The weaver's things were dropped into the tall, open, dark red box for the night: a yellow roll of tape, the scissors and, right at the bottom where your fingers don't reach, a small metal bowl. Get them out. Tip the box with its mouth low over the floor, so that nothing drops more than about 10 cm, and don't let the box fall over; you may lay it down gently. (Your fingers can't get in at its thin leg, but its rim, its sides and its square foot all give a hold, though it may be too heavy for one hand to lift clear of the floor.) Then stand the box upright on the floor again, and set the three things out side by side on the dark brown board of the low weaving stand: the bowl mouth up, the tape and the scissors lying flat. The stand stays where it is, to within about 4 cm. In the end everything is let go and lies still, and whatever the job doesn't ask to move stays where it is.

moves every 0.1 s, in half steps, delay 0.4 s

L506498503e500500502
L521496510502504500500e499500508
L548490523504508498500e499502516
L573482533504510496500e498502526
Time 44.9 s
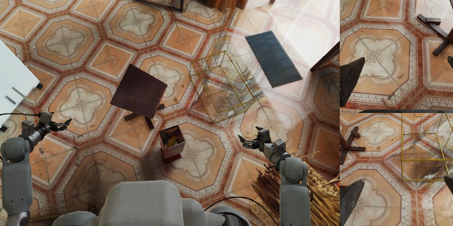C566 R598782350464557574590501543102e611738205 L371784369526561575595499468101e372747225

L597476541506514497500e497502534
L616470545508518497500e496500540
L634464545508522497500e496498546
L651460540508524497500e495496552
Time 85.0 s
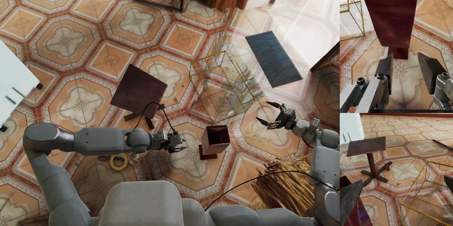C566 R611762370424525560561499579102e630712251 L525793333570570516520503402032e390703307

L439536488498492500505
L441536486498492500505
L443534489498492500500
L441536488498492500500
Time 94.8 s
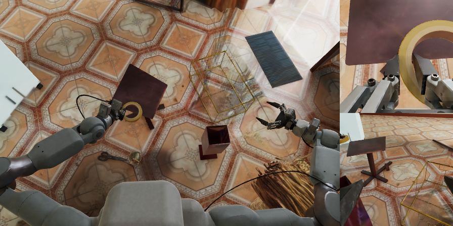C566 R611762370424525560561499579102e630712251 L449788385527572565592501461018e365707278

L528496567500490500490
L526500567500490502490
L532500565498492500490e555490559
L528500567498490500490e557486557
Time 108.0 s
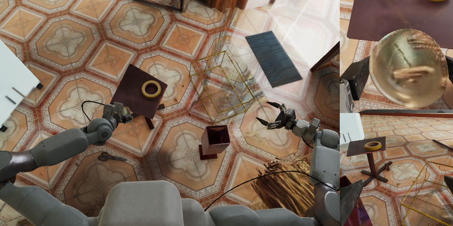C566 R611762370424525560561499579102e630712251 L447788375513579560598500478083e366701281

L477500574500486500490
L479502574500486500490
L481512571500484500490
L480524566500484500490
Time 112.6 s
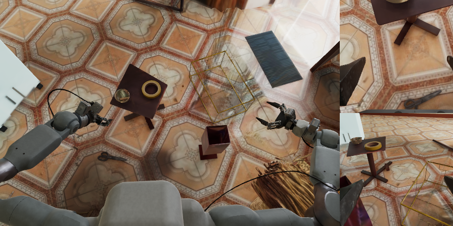C566 R611762370424525560561499579102e630712251 L421795372530583547580504441100e358693266

L473562467496528504500
L473564469495528506500
L473566467495528506500
L473566467496528504495
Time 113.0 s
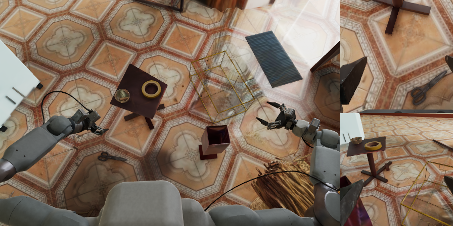C566 R611762370424525560561499579102e630712251 L417806365538585538565505424096e358692267

L471566467495528506495
L469566467495528506495
L473564467496528504500
L471566467497528506500
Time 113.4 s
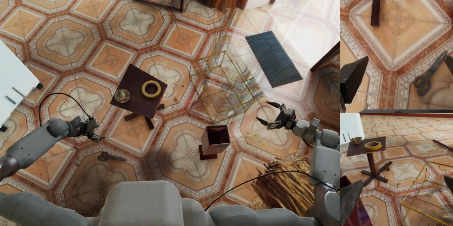C566 R611762370424525560561499579102e630712251 L413818358543586527546505411093e361694272

L471566467497528506500
L473564465496530504495
L471564467495528506495
L478540482498516504500
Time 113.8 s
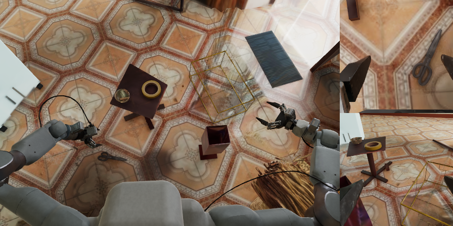C566 R611762370424525560561499579102e630712251 L409831351545588515525504403088e364699279

L483534484498514504500
L484536482498518504500
L486540479498518504500
L485524489500508502500
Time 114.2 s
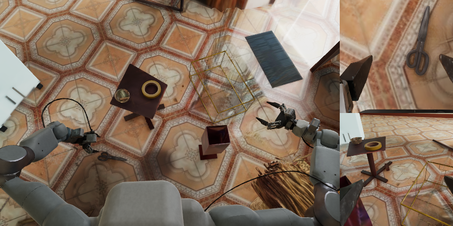C566 R611762370424525560561499579102e630712251 L405843345545589504505502400084e369705285

L489518491500506502500
L491520491500508502500
L493520491498508500500
L491516493498508500500
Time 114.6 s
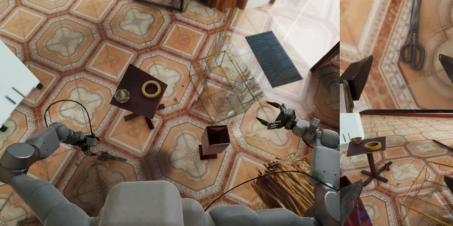C566 R611762370424525560561499579102e630712251 L402849341543590498493501400084e372709289

L490514495500506502500
L493514493500506502500e500514496
L495514491500506502500e500516496
L496512496500504500500
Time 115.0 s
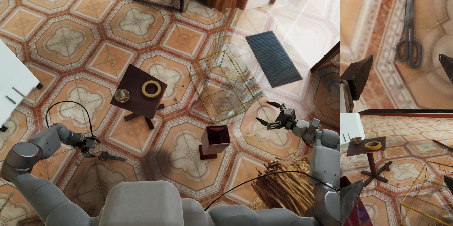C566 R611762370424525560561499579102e630712251 L401853340543590495487500401084e374712290

L498506500
hold
hold
hold
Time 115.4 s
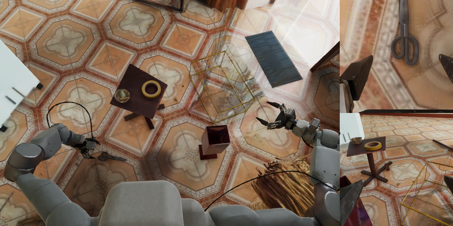C566 R611762370424525560561499579102e630712251 L400856338542591492482500402084e375714290

hold
L506528497
L513554493
L511540491
L505534494
L504538500
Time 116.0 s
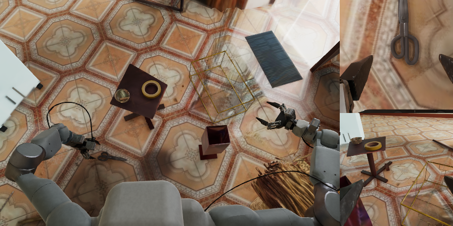C566 R611762370424525560561499579102e630712251 L400858338542591493482500402084e376717291

L509542493
L502524498
L498518502
L502520504
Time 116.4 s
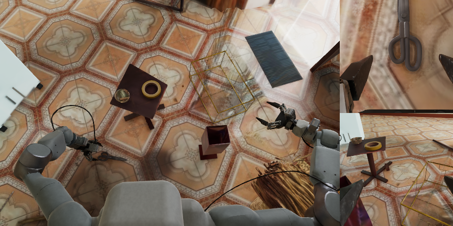C566 R611762370424525560561499579102e630712251 L402865337542591492482500402084e380722292

L504522500e509528493
L500518500e505524490
L500514502
L500514502
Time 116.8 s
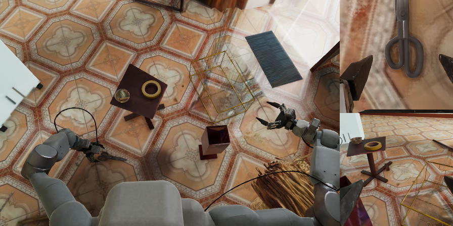C566 R611762370424525560561499579102e630712251 L403871336542591492482500402084e383727292

L502514500
L502514500
L500508500500500500460
L500502500500500500460
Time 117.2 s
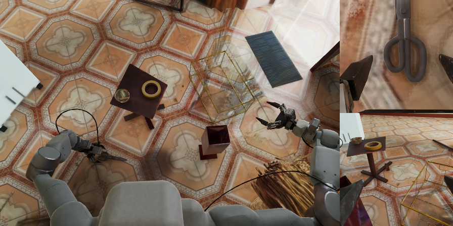C566 R611762370424525560561499579102e630712251 L404875336542591492482500402084e385732292

L498500500500500500460
L498500500500500500460
L498500502500500500460
L500500502500500500460
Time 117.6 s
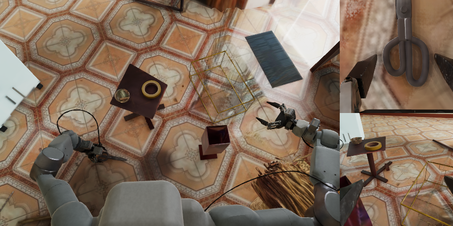C566 R611762370424525560561499579102e630712251 L404876336542591492482500402064e387734292

L500500502500500500460
hold
hold
hold
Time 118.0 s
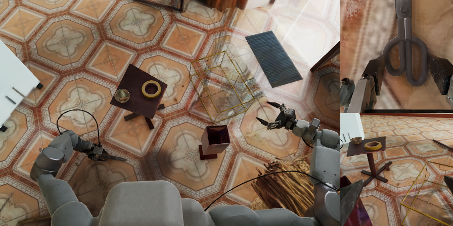C566 R611762370424525560561499579102e630712251 L404876336542591492482499402052e387734292

hold
L500464500
L500430500
L509408509502490498490
L523408512502484498490
L535406515500476496490
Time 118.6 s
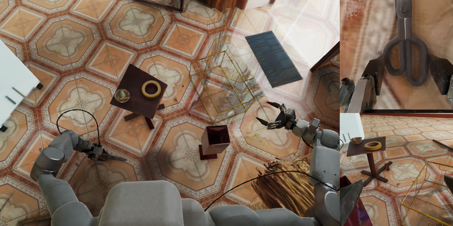C566 R611762370424525560561499579102e630712251 L404876336541591491482499402052e386732291

L538404522500468496490
L538402524500464496490
L540400526500464496490
L540400528502466498490
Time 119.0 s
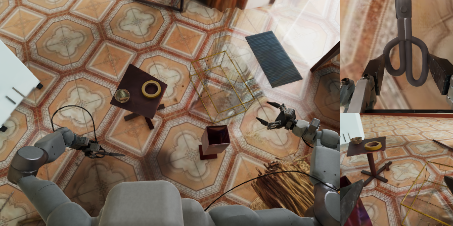C566 R611762370424525560561499579102e630712251 L404859338541591496492500400052e374717287

L540400528502466498490
L540402526502466496490
L538402526502466496490
L536402525502466498490
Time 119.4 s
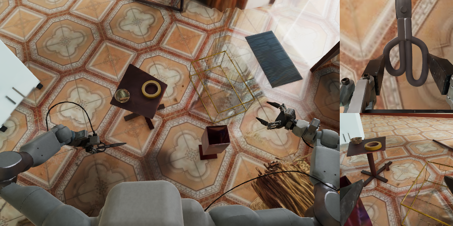C566 R611762370424525560561499579102e630712251 L409839343540591508522499402052e364704277

L536400527502466498490
L537402530502466498490
L535406529504464498490
L539414532504466498490
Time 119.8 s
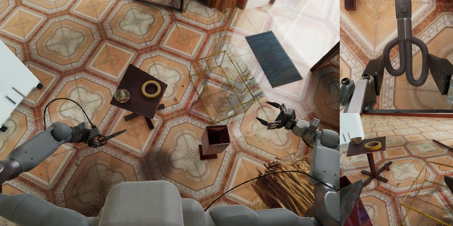C566 R611762370424525560561499579102e630712251 L414822348537591518545499411052e359697269

L541424534502466498490
L546432540502466500490
L550440543502468500490e517458550
L548452543502470500490
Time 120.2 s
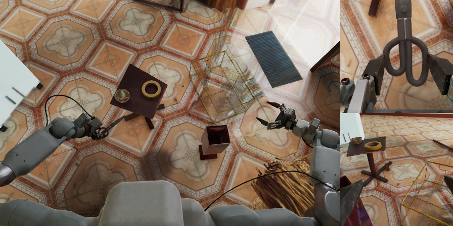C566 R611762370424525560561499579102e630712251 L420803354530591529570499429052e357693264

L540464546502468502490
L546474546502470502490e536472568
L552478549502472500490e545464576
L543486552502472502490
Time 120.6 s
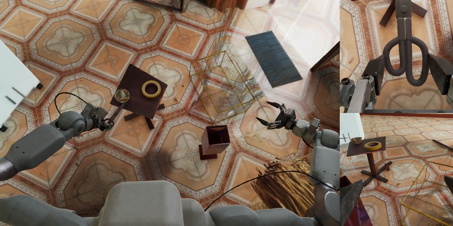C566 R611762370424525560561499579102e630712251 L428792362523591535585499447052e360689269

L539492554502470502490
L545498552500472500490
L547500555500474500490e564486572
L545502556502474500490e568488569
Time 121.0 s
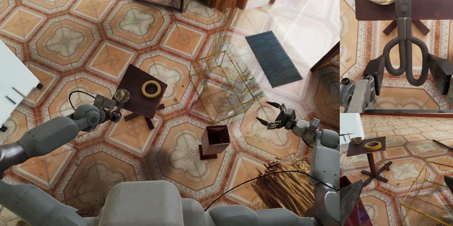C566 R611762370424525560561499579102e630712251 L437788371514591540595499468052e367685283

L539500556502474502490
L539502554502472502490
L545502554502472502490
L543512552500472500490
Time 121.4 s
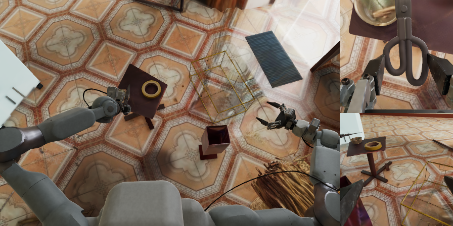C566 R611762370424525560561499579102e630712251 L449788382505591542599499490052e380683299

L539520552502470500490e564548544
L521536536502482500490e540558526
L515546515
L499544508
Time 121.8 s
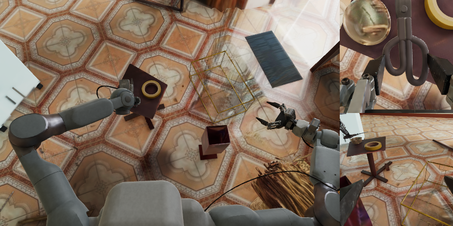C566 R611762370424525560561499579102e630712251 L458789392496591542599499510052e393686309

L501522506
L498518504
L496520504e498530498
L498524500e498534498
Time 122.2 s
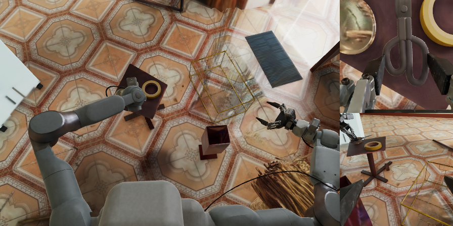C566 R611762370424525560561499579102e630712251 L461796397493591542598499518052e400693314

L498518498
L498512502
L498512504
L498514502
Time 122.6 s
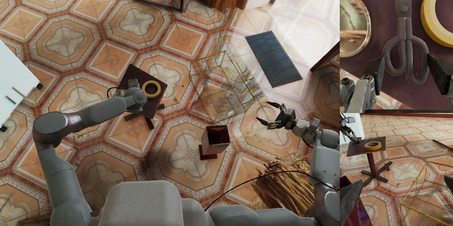C566 R611762370424525560561499579102e630712251 L462801397493590542598499518052e401697314

L498514502
L498508502
hold
hold
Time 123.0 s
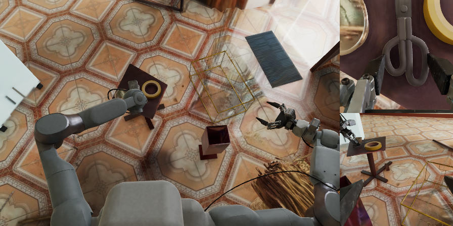C566 R611762370424525560561499579102e630712251 L462804397493591542598499518052e401700314

hold
L500498500500500500516
L500498500500500500516
L500498500500500500514
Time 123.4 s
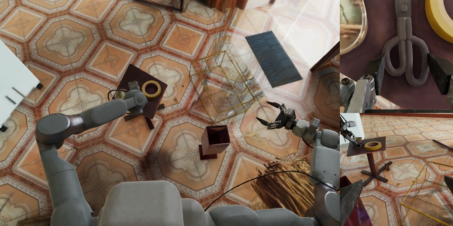C566 R611762370424525560561499579102e630712251 L462805397493591542598499518052e402701314

L500500500500500500505
hold
hold
hold
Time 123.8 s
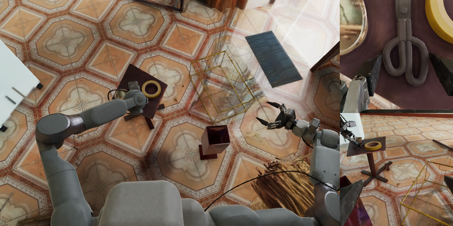C566 R611762370424525560561499579102e630712251 L461805397493591542598499518065e401701314

L501470494
L501440486
L503422484
L506426480
L491428471e462484478
L477428462e451486469
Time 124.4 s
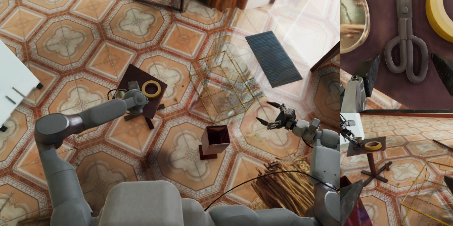C566 R611762370424525560561499579102e630712251 L461802396493591542598500518066e400699314

L464430454
L463428448
L457428448
L457428446
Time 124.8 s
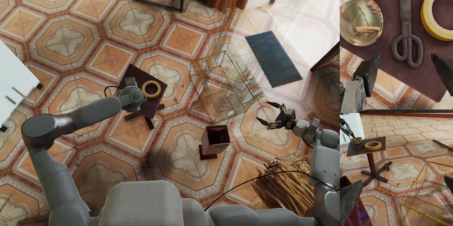C566 R611762370424525560561499579102e630712251 L458785391492591542598500519066e392692309

L457430446
L457430448
L477456468
L495484489
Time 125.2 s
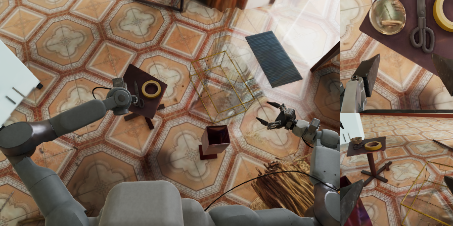C566 R611762370424525560561499579102e630712251 L450773382493591542598499519066e382688301

L504500496
hold
hold
hold
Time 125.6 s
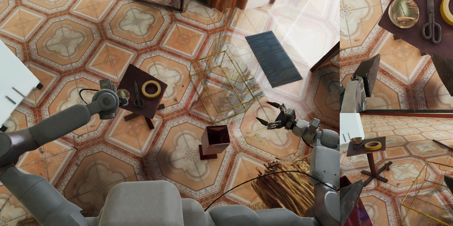C566 R611762370424525560561499579102e630712251 L443762375493590542598499519066e374683292

hold
hold
hold
hold
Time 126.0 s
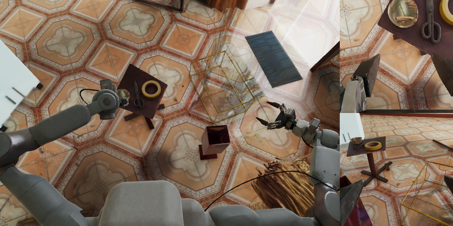C566 R611762370424525560561499579102e630712251 L443762374493590542598499518066e374683292

hold
hold
hold
hold
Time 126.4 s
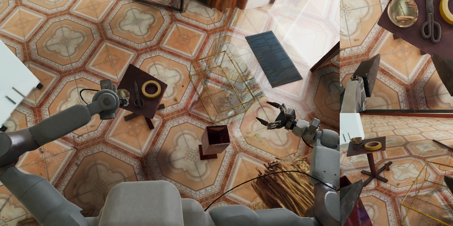C566 R611762370424525560561499579102e630712251 L443762374493591542598499518066e374683292

hold
hold
hold
hold
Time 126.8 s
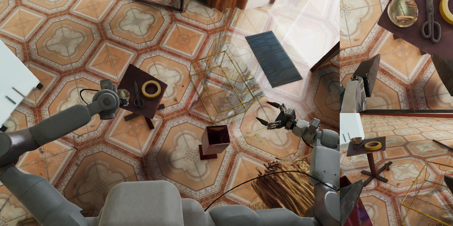C566 R611762370424525560561499579102e630712251 L443762374493591542598499518066e374683292

done
